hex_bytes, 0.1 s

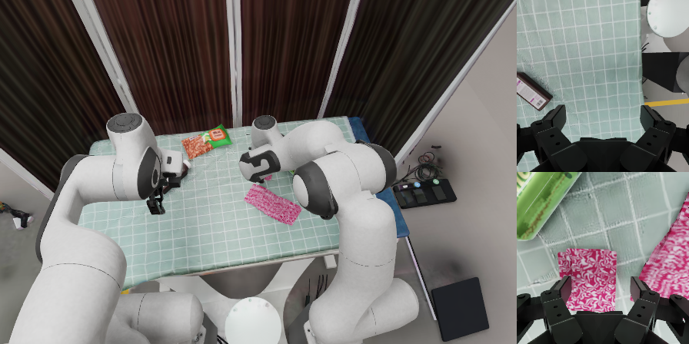R 34 1095 675, 1 100 4, -12 4 -99, 68. L -264 825 420, 0 100 -1, 6 -1 -100, 85. Camera 1126, 1 85 53, 100 -2 0

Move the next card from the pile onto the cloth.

7FE7FD813800800800325800800800800800800003
